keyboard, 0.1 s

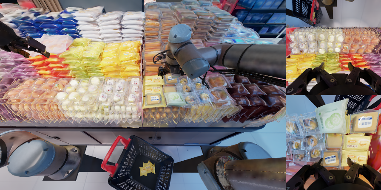R 171 431 488, 13 94 32, -99 13 2, 88. L -476 244 421, -1 89 46, -100 -1 0, 88. Camera 813, 0 79 62, 100 0 0

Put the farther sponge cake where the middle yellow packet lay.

R> x1
